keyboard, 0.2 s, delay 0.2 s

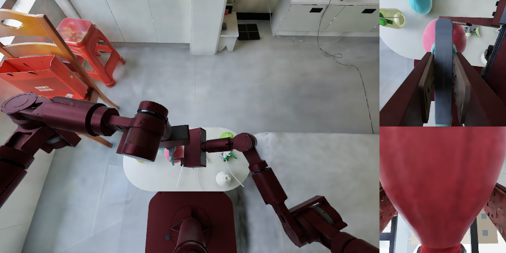R -68 639 128, -83 56 3, -3 0 -100, 67. L -74 555 129, 0 100 0, 99 0 11, 13. Base. Head 0 70. Camera 977, 0 94 34, 100 0 0

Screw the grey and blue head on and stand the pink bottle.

R> x40 L> d1 f1 e3 x13
